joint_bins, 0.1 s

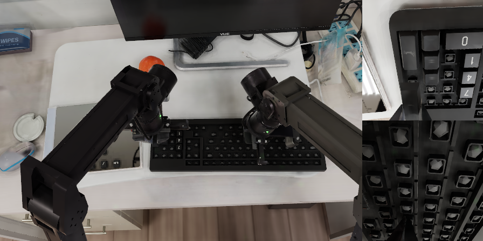R joints 28 106 82 -57 -11 120, 317 -91 25, 0 24 -97, -100 2 0, 0. L joints -28 108 94 -77 0 -27, 307 136 57, -8 1 -100, -2 -100 -1, 16. Camera 5 7 867, 40 7 -91, 0 -100 -8

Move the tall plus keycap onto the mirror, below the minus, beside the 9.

128 128 128 128 128 128 0 128 128 128 128 128 128 0
